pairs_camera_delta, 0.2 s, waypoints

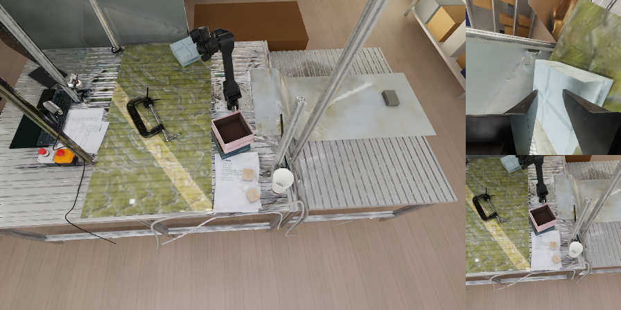R -233 -701 1451, -51 -44 74, 37 66 65, 32. Camera 1084, 0 -45 -89

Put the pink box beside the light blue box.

position x=+0 y=-6 z=-11 rotation rx=-0.1 ry=-0.2 rz=+0.3 grip=+1
